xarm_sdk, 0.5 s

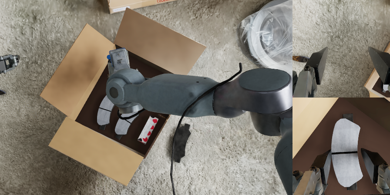R 465 57 20, 34 2 -94, 6 -100 0, 46. L 503 347 223, 42 -20 -88, -6 -98 20, 60. Camera 136 38 1331, 19 -3 -98, -15 -99 0
right.set_servo_cartesian([464.6, 57.3, 20.2, 179.9, -20.0, 3.5])
right.set_gripper_position(385)
left.set_servo_cartesian([503.4, 347.3, 222.9, 167.6, -25.0, 2.0])
left.set_gripper_position(506)

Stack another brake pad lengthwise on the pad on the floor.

right.set_servo_cartesian([453.5, 50.7, 58.4, 179.8, -20.0, 3.5])
right.set_gripper_position(237)
left.set_servo_cartesian([503.4, 347.4, 223.0, 167.5, -25.0, 1.9])
left.set_gripper_position(505)
